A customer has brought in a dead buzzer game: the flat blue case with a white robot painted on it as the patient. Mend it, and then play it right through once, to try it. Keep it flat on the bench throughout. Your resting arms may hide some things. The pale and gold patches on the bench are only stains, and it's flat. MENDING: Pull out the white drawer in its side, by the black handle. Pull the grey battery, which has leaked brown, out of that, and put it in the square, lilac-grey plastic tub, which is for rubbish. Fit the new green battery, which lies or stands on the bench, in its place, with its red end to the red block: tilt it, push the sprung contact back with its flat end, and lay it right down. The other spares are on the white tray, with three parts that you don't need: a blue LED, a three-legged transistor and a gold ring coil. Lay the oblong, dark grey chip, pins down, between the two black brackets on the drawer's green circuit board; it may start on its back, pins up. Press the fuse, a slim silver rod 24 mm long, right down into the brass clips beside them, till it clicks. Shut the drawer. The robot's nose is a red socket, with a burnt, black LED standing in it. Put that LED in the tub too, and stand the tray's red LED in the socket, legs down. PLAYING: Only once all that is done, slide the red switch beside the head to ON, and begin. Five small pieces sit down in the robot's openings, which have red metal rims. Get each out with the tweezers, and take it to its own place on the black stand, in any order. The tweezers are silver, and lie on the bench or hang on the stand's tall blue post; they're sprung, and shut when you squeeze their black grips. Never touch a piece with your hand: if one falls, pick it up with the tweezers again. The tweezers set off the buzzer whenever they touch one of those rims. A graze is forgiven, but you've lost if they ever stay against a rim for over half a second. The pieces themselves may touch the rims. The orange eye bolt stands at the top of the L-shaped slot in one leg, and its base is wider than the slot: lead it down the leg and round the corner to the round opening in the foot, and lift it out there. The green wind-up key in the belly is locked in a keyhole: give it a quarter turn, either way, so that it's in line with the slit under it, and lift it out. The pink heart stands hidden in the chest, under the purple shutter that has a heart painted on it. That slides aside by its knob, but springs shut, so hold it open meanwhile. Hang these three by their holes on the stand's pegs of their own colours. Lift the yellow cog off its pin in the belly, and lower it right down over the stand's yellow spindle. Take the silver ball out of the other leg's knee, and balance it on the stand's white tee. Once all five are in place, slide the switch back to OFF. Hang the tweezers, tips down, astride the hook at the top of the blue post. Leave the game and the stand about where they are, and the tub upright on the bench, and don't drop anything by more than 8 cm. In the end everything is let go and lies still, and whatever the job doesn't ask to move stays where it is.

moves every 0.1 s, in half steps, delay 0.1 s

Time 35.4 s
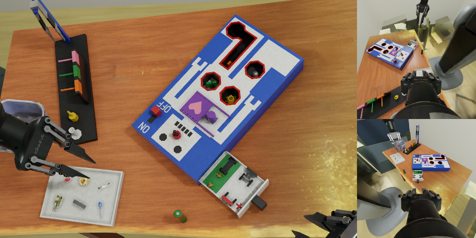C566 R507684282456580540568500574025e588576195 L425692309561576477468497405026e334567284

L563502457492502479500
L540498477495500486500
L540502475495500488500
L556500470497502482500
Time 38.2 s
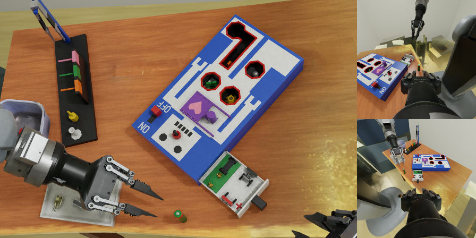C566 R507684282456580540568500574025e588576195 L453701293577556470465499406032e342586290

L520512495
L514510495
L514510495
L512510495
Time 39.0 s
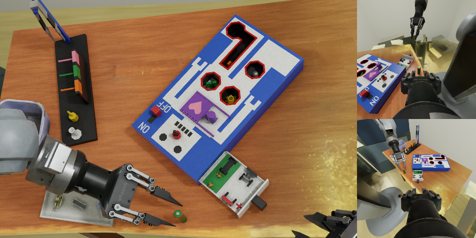C566 R507684282456580540568500574025e588576195 L459704292577556471465499406034e346590293

L506508496
L504506498
hold
hold
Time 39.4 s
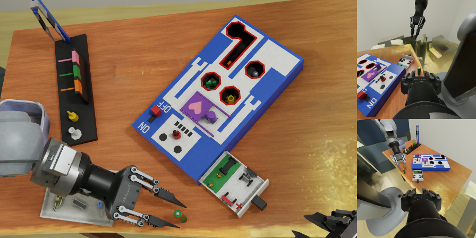C566 R507684282456580540568500574025e588576195 L460705291577556470465499406034e346592293

hold
hold
L498502500500500500466
L500500500500500500466
L500500500500500500477
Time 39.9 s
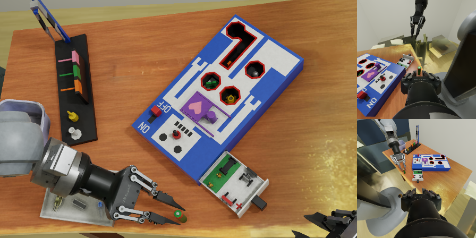C566 R507684282456580540568500574025e588576195 L460705291577556470465499406013e346591293

L500500500500500500488
L500498500500500500488
L500498500500500500488
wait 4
L500484500
L502470502
L512460505512504505490
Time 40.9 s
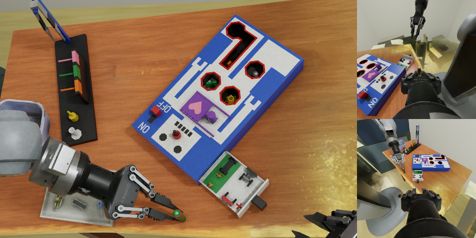C566 R507684282456580540568500574025e588576195 L460702292577557471465499406013e346589293

L521460506525508510490
L530468504531512512490
L530486500531514514490
L530494502531514516490e527484518
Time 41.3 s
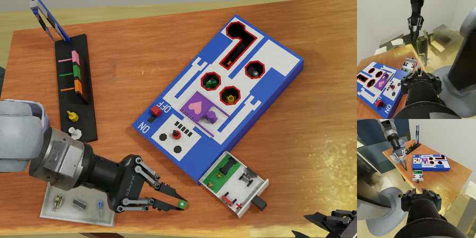C566 R507684282456580540568500574025e588576195 L464697294569569479459515410013e348582295

L528494504531514518490e531488518
L532492504529514516490
L533492506529516518490
L518496503545548507490
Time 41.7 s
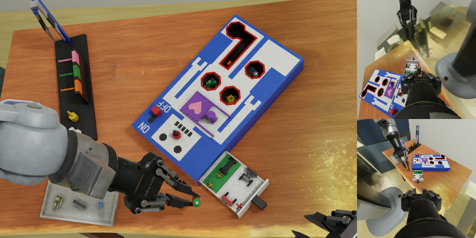C566 R507684282456580540568500574025e588576195 L469697296557581490448527419013e356577299

L510494497558582496490
L494504496560590498490
L498502496560590498490e527472508
L498502494560590496490e520480504
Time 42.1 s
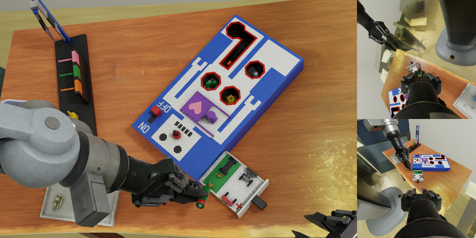C566 R507684282456580540568500574025e588576195 L471696296554583492417553485013e366569303

L496504494560588496490
L506502500545558509490
L517500507530526520490
L529494508526518522490e563486511
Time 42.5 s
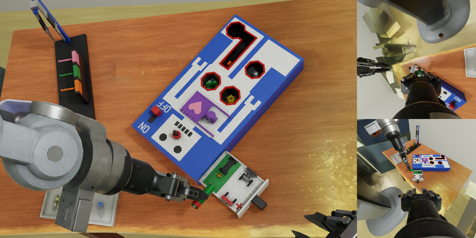C566 R507684282456580540568500574025e588576195 L472697297547588498419544538013e375564304

L529494510528516522490e559496510
L529496508526516522490
L528498504522518522490
L529496514524520524490e560510504
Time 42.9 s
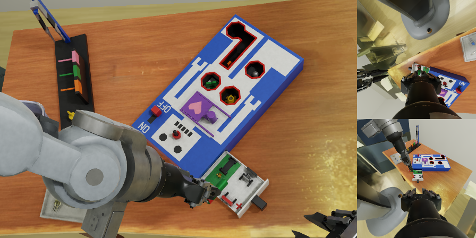C566 R507684282456580540568500574025e588576195 L477696299532594510419522554013e388562306

L527496518522518524490e548524504
L522498504511510513490
L512508505507506508490
L502518506507504508490e496546506
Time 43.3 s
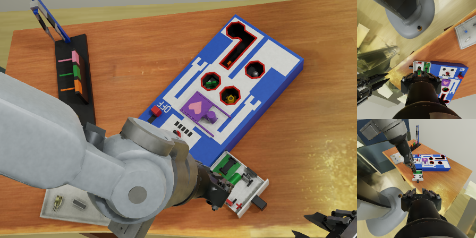C566 R507684282456580540568500574025e588576195 L481696301522596518423506563013e397565306

L504518502507504508490e486560507
L506516498502502504490
L508512501502504504490
L504514504504504506490e492546503
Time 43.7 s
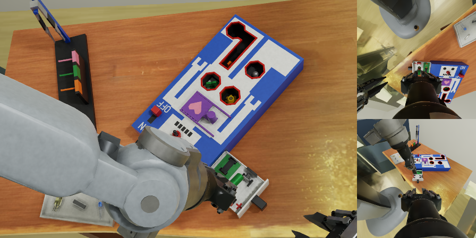C566 R507684282456580540568500574025e588576195 L482698301519596521424501565013e396573307

L502514502504504506490e482558503
L504514496
L504506502
Le496514500
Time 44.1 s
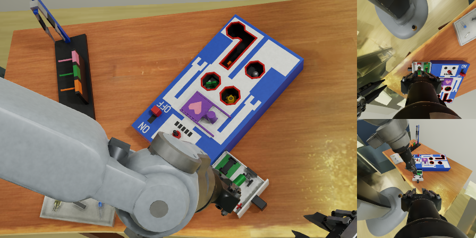C566 R507684282456580540568500574025e588576195 L483700301517596522425498567013e395578307

Le496514500
hold
hold
hold
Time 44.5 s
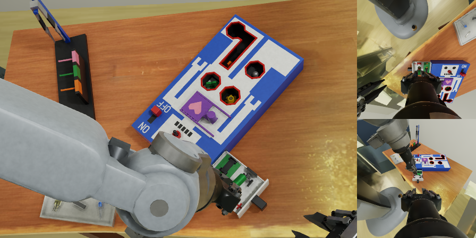C566 R507684282456580540568500574025e588576195 L482701301517596522426498567013e395581307

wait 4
L500508498
L500518496
L498526494e484552497
L498526494e475562494
L500516498
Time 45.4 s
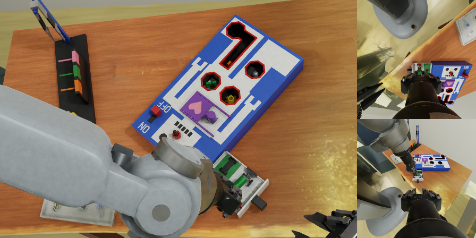C566 R507684282456580540568500574025e588576195 L482705301517596523426497567013e393586307

L508502505
L511498509e490528495
L511500507e485536493
L504506504508500493490
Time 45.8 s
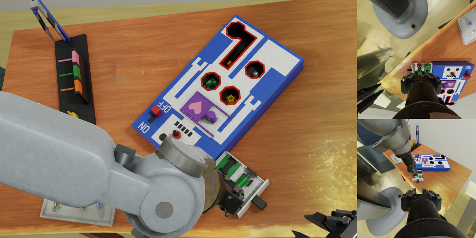C566 R507684282456580540568500574025e588576195 L483705302517596522426497567013e391591306

L504504506515500487490
L496508494515500487490e467540488
L497508492513500487490e463548487
L499508492513500485490
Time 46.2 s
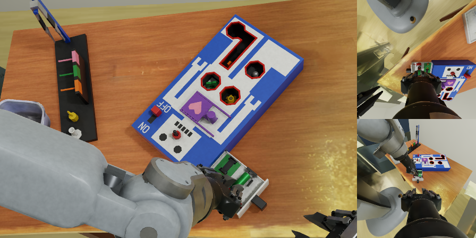C566 R507684282456580540568500574025e588576195 L484707303526591533426497567013e386599304

L500508496515500485490
L500510494515500485490
L500510494515500485490e475542482
L498508494508500493490e479532486
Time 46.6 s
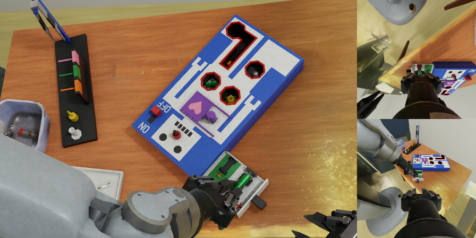C566 R507684282456580540568500574025e588576195 L484708303536583544425497567013e382605302

L497504492
L498504494
L498504496
L498504496
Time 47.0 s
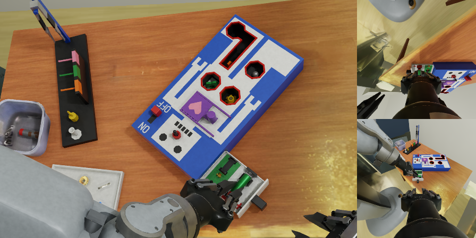C566 R507684282456580540568500574025e588576195 L484708303536582544425497566013e380608301

L498504494
L498504496
L498504496
L498504496498502500516
L498504496498502500516
L496502498500500500513
L500502498500500500505
hold
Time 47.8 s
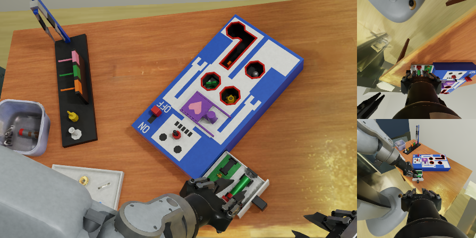C566 R507684282456580540568500574025e588576195 L484709303536582544425497566027e380607301

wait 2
L500488498
L500474498
L489446509498502502500
L482422523498504502500e452456506
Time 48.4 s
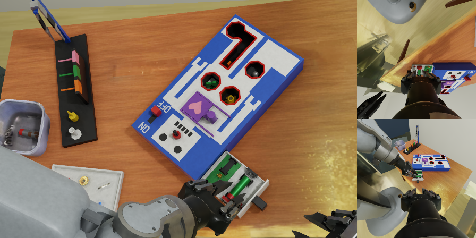C566 R507684282456580540568500574025e588576195 L482705302535584542426497567028e377604301

L469430536496510504500e436446501
L459452537494514506500
L449458548495512508500
L470468534496506504500
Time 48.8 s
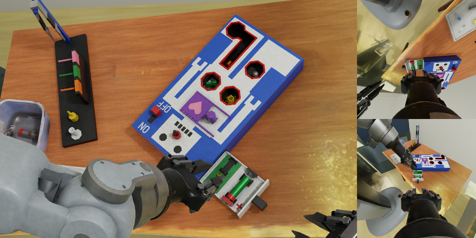C566 R507684282456580540568500574025e588576195 L473695308533588534432497574028e366593301

L471470536496508504500
L460470535494512506500
L452464552496510506500
L467474537496508506500
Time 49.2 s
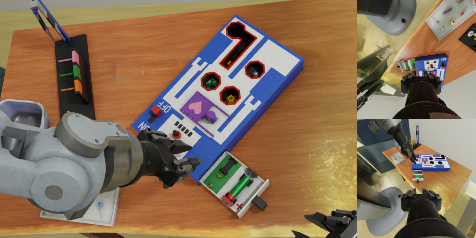C566 R507684282456580540568500574025e588576195 L466690314532591528439498579028e359584300

L473484536498506506500
L478490532498506504500e486478495
L478492534500504502500
L484492529500504502500
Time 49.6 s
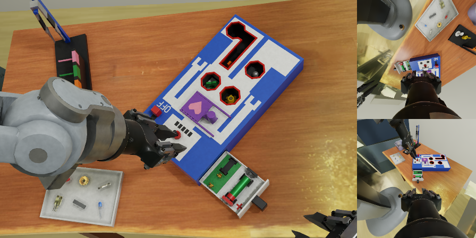C566 R507684282456580540568500574025e588576195 L461689319530592524442498582028e355579299

L488494523500504502500
L490492523500502502500e508468503
L489494519e512462505
L494492521502502502500
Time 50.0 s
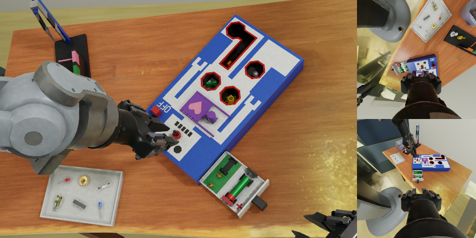C566 R507684282456580540568500574025e588576195 L458689322529593522444498583028e355575299

L493494517
L495492518500502502500
L497492514e510472503
L499492512e510474503
